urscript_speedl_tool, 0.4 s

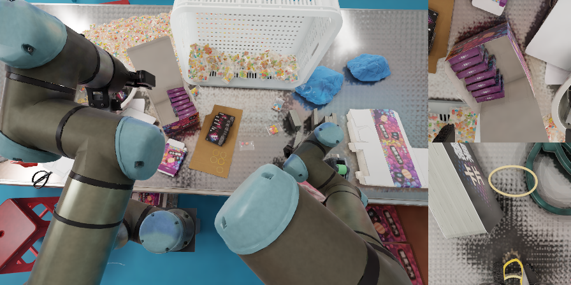R 324 836 233, 0 100 0, 68 0 -73, 18. L -226 435 342, 0 89 46, -100 0 0, 88. Camera 852, -1 93 37, 100 2 0

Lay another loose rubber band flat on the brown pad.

speedl(in_tool([0.000, -0.001, -0.060, 0.00, -0.01, 0.00]), a=5) # right
rq_move(202) # right
speedl(in_tool([0.000, 0.000, 0.000, 0.00, 0.00, 0.00]), a=5) # left
rq_move(0) # left
